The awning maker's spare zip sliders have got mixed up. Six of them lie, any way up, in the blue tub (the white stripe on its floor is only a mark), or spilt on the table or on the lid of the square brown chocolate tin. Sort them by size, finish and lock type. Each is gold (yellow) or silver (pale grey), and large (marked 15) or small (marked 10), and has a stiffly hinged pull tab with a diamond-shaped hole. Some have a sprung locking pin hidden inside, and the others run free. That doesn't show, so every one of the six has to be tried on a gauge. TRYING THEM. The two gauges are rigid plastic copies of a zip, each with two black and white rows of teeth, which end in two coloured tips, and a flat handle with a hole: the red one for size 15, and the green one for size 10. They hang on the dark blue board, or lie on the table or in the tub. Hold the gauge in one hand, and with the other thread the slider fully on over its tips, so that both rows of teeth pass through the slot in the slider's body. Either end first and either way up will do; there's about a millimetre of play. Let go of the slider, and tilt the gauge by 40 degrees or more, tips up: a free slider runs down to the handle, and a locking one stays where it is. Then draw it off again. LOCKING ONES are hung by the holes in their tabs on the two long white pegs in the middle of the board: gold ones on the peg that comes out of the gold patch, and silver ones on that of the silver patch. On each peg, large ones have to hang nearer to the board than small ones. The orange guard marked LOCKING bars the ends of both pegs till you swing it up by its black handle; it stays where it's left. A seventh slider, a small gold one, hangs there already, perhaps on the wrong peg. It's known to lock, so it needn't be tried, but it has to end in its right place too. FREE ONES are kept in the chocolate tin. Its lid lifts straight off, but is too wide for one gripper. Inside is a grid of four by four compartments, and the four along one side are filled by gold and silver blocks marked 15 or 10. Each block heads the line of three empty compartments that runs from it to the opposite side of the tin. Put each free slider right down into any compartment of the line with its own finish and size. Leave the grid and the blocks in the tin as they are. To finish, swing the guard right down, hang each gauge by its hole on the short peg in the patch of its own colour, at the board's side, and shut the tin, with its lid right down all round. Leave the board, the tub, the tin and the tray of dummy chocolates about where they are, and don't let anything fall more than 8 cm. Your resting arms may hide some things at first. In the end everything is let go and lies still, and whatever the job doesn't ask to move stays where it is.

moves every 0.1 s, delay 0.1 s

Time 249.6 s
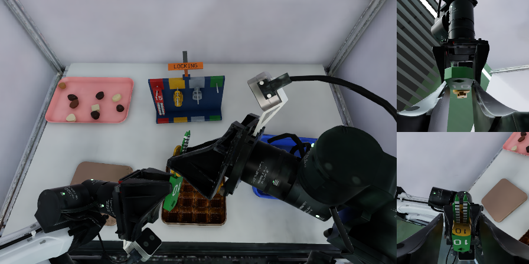C560 R495578288413508549542567562040 L494589276591464479541567562025

R497510489489483485500
R499513487490484486500
R500513488492488490500
R502511488494492493500
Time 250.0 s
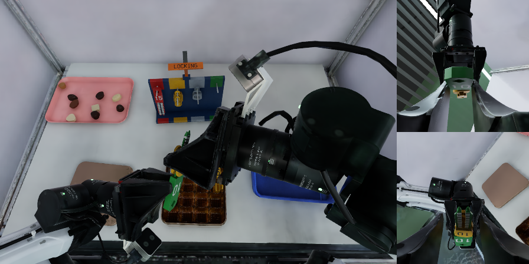C560 R494578288410521539542567562040 L494589276591464479541567562025

R503506491496495496500
R503501494498497498500
R503499496498497499500
R502498497
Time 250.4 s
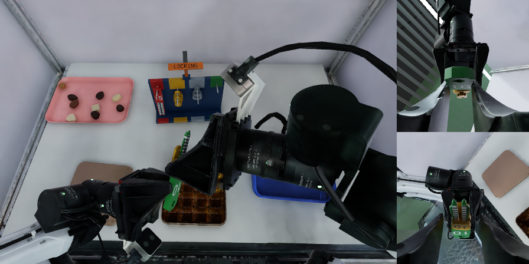C560 R494581286409526534542567561040 L494589276591464479541567562025

R501498499
hold
hold
hold
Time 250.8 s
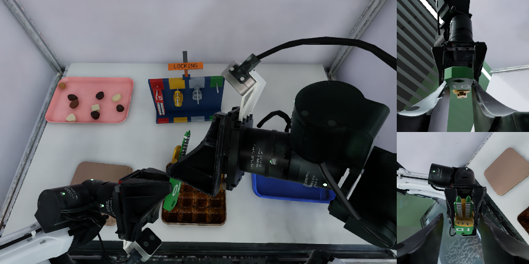C560 R495580285409526532541568561040 L494589276591464479541567562025

hold
hold
hold
R500500501501501500460
R500500501501501500460
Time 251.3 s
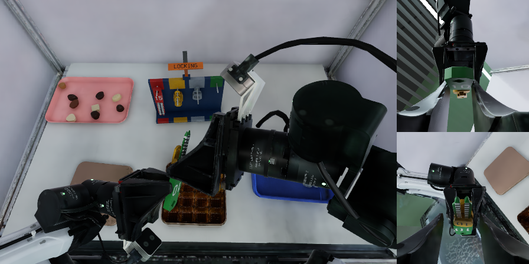C560 R495580285409527532541568561034 L494589276591464479541567562025

R500500501501501500473
R500500501501501500479
R500500500501501500479
R500500500500501500479
R502495504501501501507
R504490509501502502500
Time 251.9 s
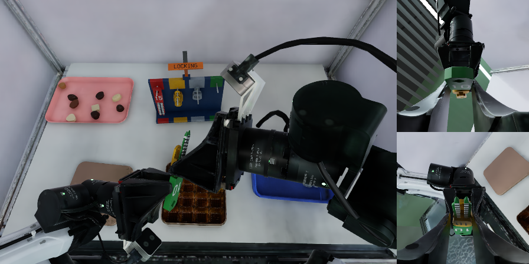C560 R495580285409527532541568561022 L494588276591464479541567562025

R506483514
R508476519
R509472522
R510470522
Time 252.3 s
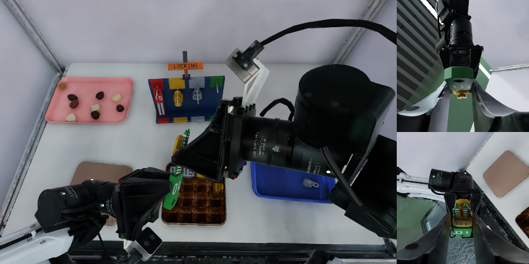C560 R496577289409526533542568560023 L494588276591464480540568562025

R510472519 L501501497
R509476516 L501501497
R506484511498496498500 L501501497
R505490507497495498500 L501500498
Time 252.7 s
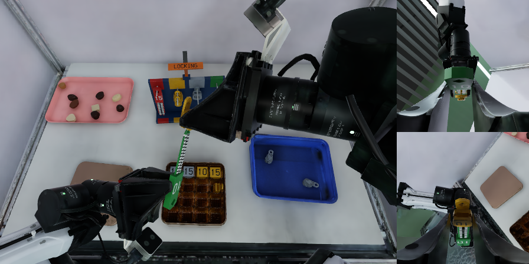C560 R499566298410522538542567561023 L494588276591464480540568562025

R503496501497495498500
R503499498497495498500
R503498497497496499500
R502496499498496499500
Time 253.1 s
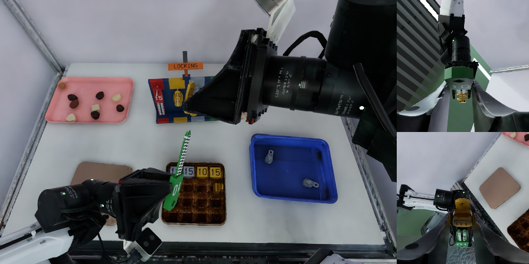C560 R500563301410524537543567561023 L494589276591464479540568562025

R503498502500496499490
R503499504501494498490
R504513506505491496490
R504524507508488494490
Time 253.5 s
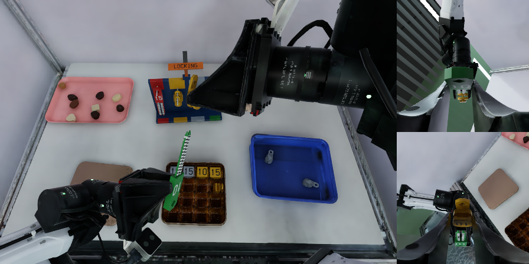C560 R501562303410524536542565563022 L494589276591464479540568562025

R503539504510486493490
R501548502511485494490
R501547499513485495490
R501524494513488499490
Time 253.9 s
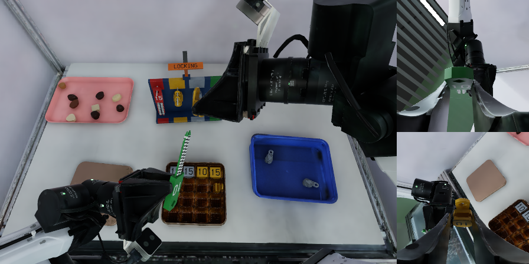C560 R502576307409531529542559569022 L494589276591464479540568562025

R501517493515489501490
R501519492516489502490
R501532492515488500490
R500525494511490500490
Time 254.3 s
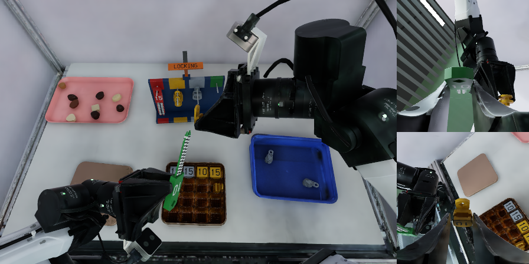C560 R503586307408532524538550578022 L494589276591464479540568562025

R499526497511490501490
R499528497512490501490
R500538495512489500490
R500527494509491500490
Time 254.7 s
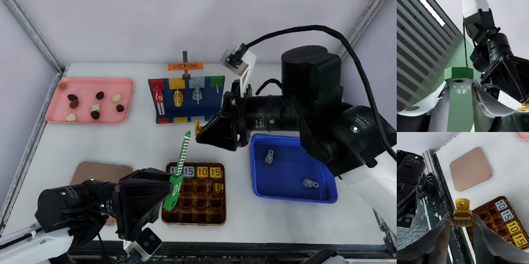C560 R503598307408533520534543584022 L494589276591464479540568562025

R499525494510491501490
R499526494511490501490
R499537493512489500490
R499529492509491501490
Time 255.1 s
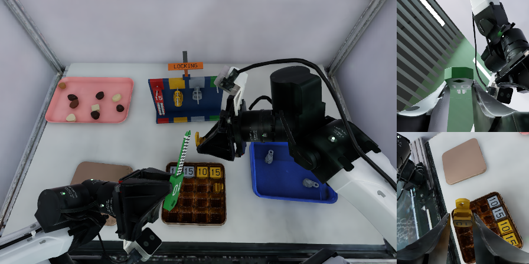C560 R503609307408534517530536588022 L494588276591464479541567562025

R498529493509491501490
R497528493510490501490
R497536492511489501490
R498529491509490501490
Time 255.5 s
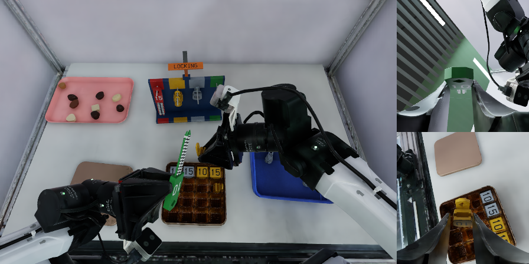C560 R503620307408536515526529592022 L494588276591464479541567562025

R497531492508490500490
R496532493509489500490
R495542492509489500490
R496539491505490499490
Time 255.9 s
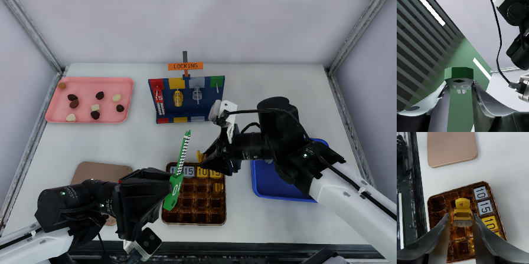C560 R504630307408536513522520596022 L494588276591464479541567562025

R495540490506490499490
R494537491508489500490
R493542489508488500490
R495538489505489499490
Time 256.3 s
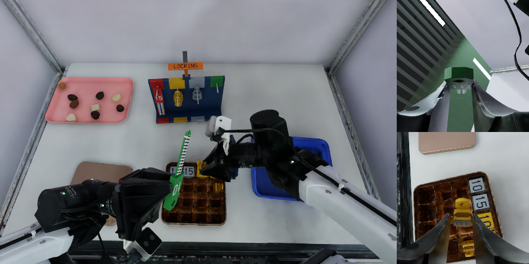C560 R504642307408539511517513598022 L494588276591464479541567562025

R495532489505489499490
R494524490506490501490
R495523489506490501490
R496525487503490500490
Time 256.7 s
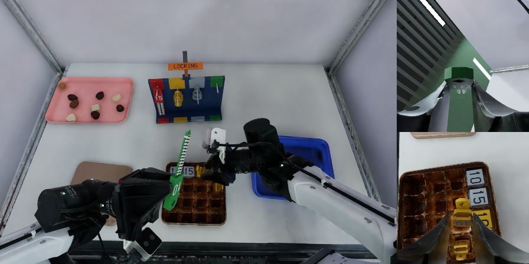C560 R504651307409541509512506599022 L494588276591464479541567562025

R496521487502491500490
R496517487501492501490
R496515486501492501490
R497515485500493501490
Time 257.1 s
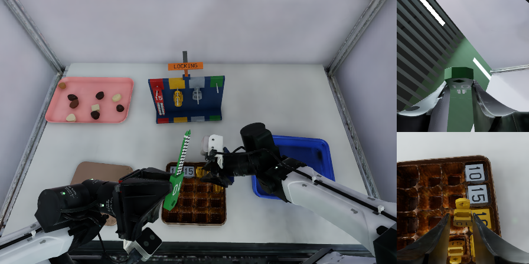C560 R503656307410542507509501600022 L494588276591464479541567562025

R497515485499493501490
R497516485499493501490
R497513485498494501490
R497510485497494501490
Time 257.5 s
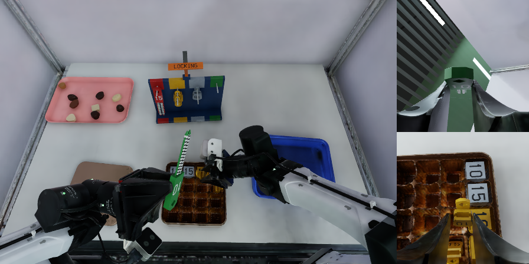C560 R503659307410542507507498600022 L494588276591464479540567562025

R497507485497494501490
R497506486496495501490
R497506486496495501490
R497506485496495501490
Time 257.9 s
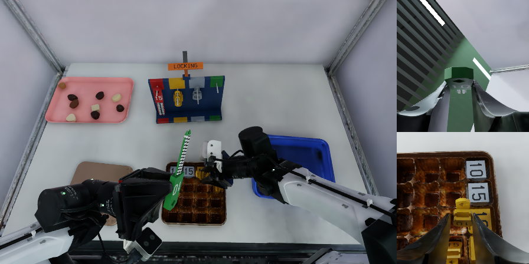C560 R503660307410542506506497600022 L494588276591464479540568562025

R498505486496496501490
R499504490497497501490
R500502495
hold
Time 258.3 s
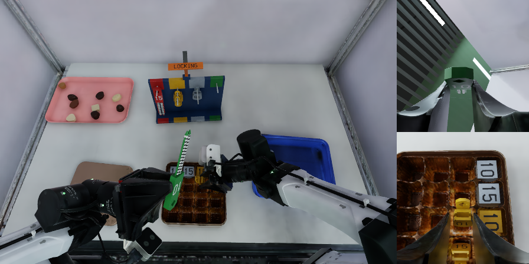C560 R502661304409542502502500600022 L494588276591464479540568562025

hold
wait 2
R502503500499500500490
R502506500499499501490
R503508500499499502490
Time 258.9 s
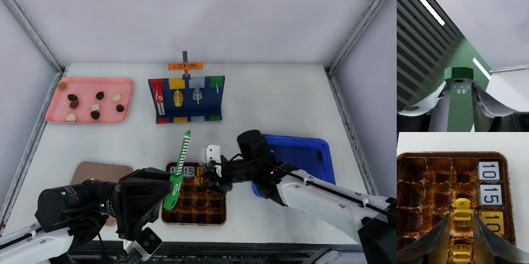C560 R502661303409541501501500600022 L494588276591464479540567562025

R503509500499499503490
R502508502
R502506504
R502504506
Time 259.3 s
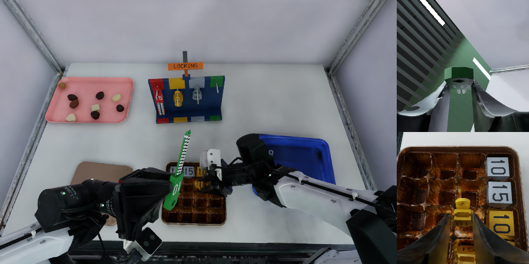C560 R502665301408540497498503600022 L494588276591464479540567562025

R502504506
R502505506
R502505505
R503505505
